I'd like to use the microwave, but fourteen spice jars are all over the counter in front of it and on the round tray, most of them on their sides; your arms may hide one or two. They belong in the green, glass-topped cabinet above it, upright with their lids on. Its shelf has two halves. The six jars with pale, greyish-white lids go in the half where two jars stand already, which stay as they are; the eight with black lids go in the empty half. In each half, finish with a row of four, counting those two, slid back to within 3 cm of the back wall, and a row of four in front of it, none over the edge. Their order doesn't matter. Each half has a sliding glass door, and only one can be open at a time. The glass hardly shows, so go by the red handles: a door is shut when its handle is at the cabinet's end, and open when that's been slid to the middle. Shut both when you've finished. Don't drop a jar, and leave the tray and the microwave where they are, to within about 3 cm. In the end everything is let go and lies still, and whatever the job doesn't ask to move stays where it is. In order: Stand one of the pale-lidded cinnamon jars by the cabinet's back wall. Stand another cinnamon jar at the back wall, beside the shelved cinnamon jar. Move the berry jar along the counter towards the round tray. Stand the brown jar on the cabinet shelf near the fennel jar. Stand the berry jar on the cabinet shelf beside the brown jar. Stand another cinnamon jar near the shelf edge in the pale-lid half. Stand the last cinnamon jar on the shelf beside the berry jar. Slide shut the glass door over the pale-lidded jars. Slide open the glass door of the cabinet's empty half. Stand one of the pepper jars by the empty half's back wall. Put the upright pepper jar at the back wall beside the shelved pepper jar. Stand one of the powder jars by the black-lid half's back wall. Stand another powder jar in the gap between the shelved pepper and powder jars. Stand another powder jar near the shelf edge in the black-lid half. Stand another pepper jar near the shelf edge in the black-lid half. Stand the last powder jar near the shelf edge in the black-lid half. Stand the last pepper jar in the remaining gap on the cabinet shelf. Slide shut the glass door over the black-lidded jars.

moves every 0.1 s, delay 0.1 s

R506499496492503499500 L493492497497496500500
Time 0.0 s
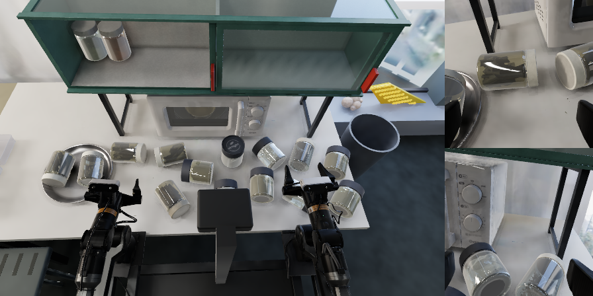C557 R568680350491510599600498509099 L422697344496538593599515499100

R512499493484507499500 L486483495494491500500
R517497486475511499500 L477470490491485501500
R521498481469513498500 L472463486489482502500
R520499476465513498500 L467456480486478502500
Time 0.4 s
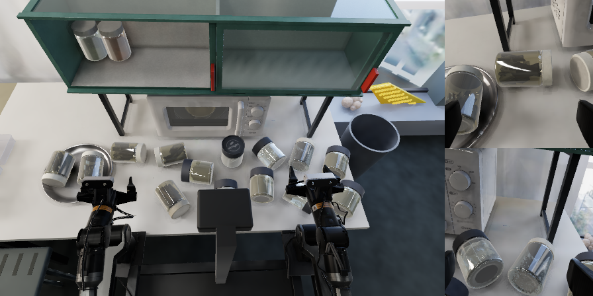C557 R572678346501531595600497500099 L416688341482544588598517512100

R519501473464513498500 L464452475483475502500
R518501472466512499500 L464451473483475502500
R515501472467511500500 L467453472483476502500
R509501482478507501500 L473462476485480500500
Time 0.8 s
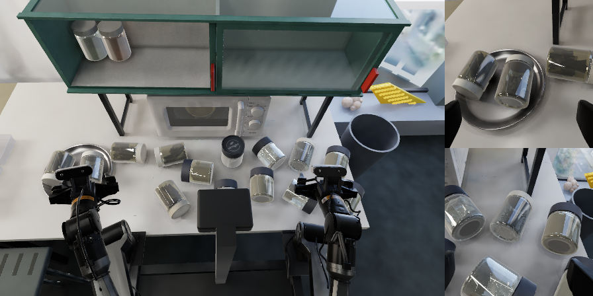C557 R578677337515564575599493487099 L404671331456556570590524537100

R506501490488503500500 L478469479487484500500
R501501498496500500500 L488483489492491499500
L494493495496496499500
R502499501 L498499499
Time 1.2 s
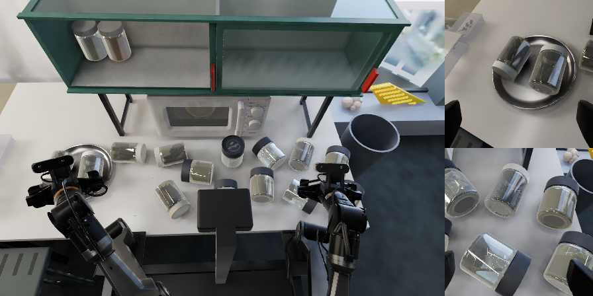C557 R579678335516571569599491486099 L399663325446563557583529547100

R502499501
R501498501
L498499501
hold
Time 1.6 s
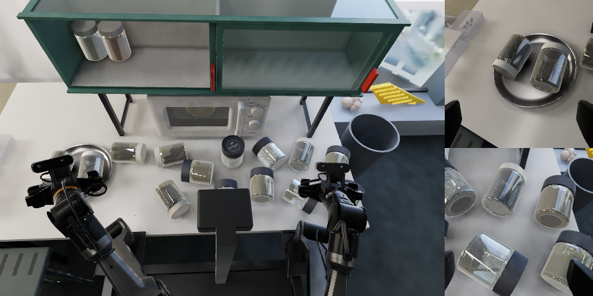C557 R580677335517571568598491485099 L399663326447563557584528547100

hold
hold
hold
hold
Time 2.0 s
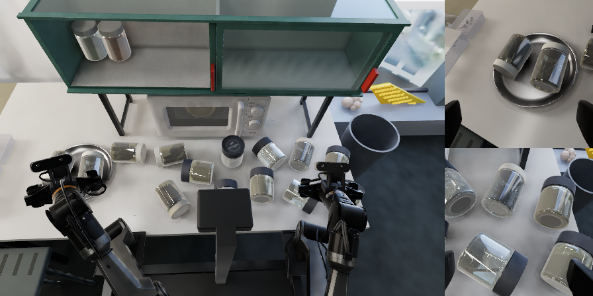C557 R580677335517571568598490485099 L399663326447564556584528547100

L497508509494502495500
L493517517489504491500
L489527527483506486500
L488533535480508483500
L487538540479509481500
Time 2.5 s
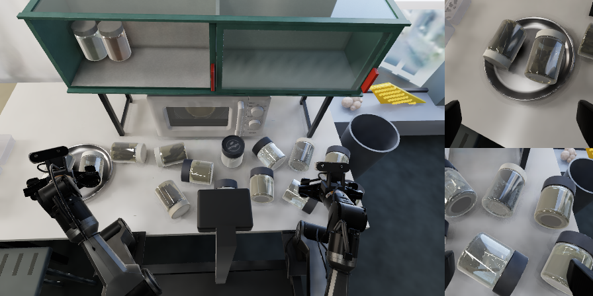C557 R580677335517571568598491485099 L394670333460579546589523539100

L487540543479510480500
L487542545480510481500
L486543547482510482500
L486544548484510484500
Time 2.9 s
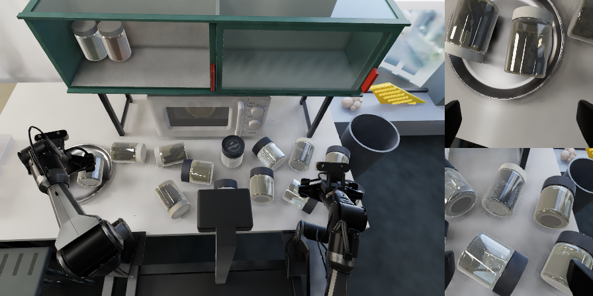C557 R580677335517571568598491485099 L388685348485596525596508526100

L485546548486510485500
L488538543490508488500
L489533537493507491500
L495519523497505495500
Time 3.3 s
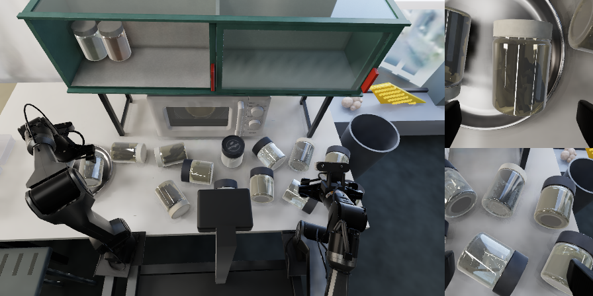C557 R580677335517571568598491485099 L382700362502599511599496517100

L499507511500503497500
L502500504
L502498502
L502498501
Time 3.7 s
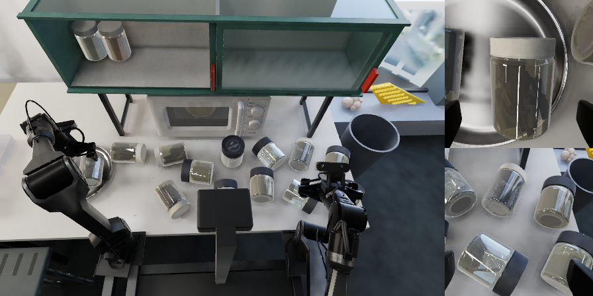C557 R580677335517571568598491485099 L382702365504599509599494515100

L501498501
L501498501
hold
hold
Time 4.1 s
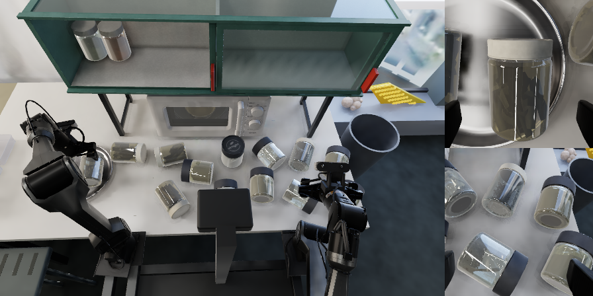C557 R580677335517571568598491485099 L382702365505599510599493514100

hold
hold
L500513504497500498500
L500527508493501494500
L501538509492501494500
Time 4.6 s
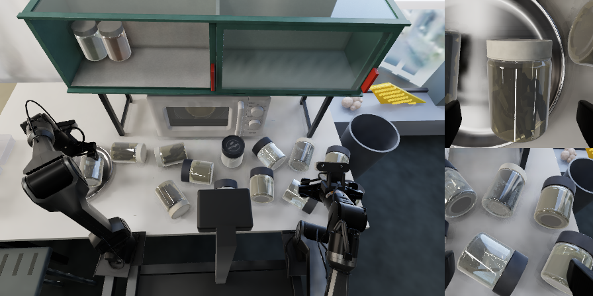C557 R580677335517571568598491485099 L382705366507599508599492514100

L503543507493501495500
L504539505496501497500
L505536503
L506529500
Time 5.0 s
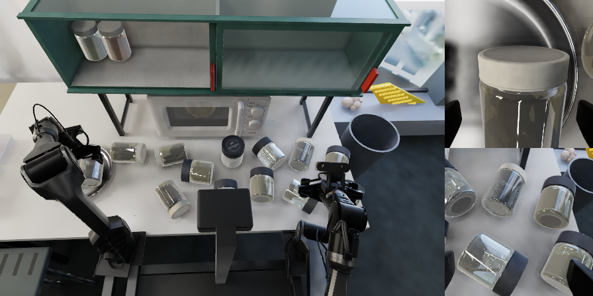C557 R580677335517571568598491485099 L382717368512599503598488514100

L506523500
L505514499499501499491
L504509499499501499490
L504507498499501499495
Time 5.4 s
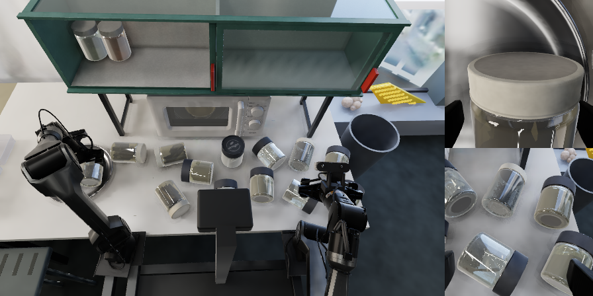C557 R580677335517571568598491485099 L383721368512599503598488514091

L504506498
L504506498
L504506497
L503505498498500499460
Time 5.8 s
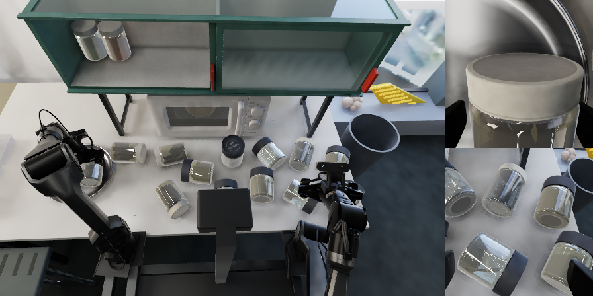C557 R580677335517571568598491485099 L383721368512599503598488514091

L502503499499500500460
L501502499499500500460
L501502499499500500460
L501495499500500500460
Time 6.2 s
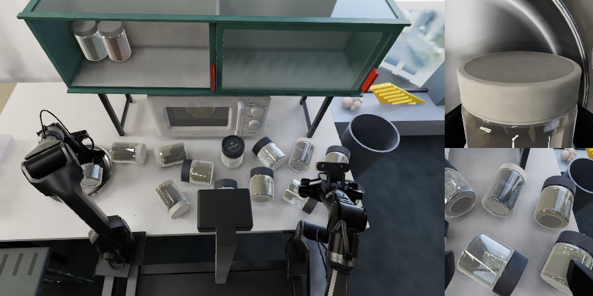C557 R580677335517571568598491485099 L383722368512599503598487513079

L500489499
L502475501501500501490
L503461504503501503490
L510441510510502507490
L515429515516503511490
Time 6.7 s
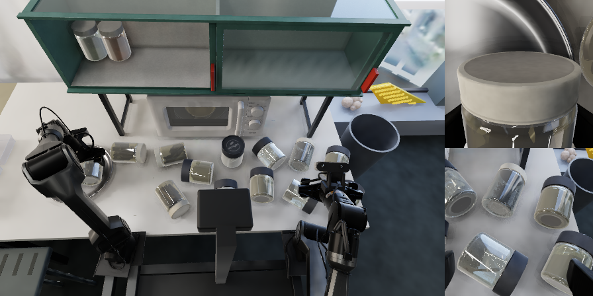C557 R580677335517571568598491485099 L385714369511599505599489512079

L521423519523504514490
L524421521527504515490
L526421521530504514490
L527422522532504512490
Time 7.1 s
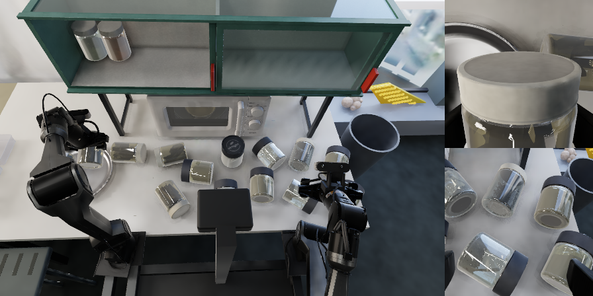C557 R580677335517571568598491485099 L394691376497595530600502504079

L526427521531503510490
L524430520530503508490
L524432520530503506490
L524431521531503505490
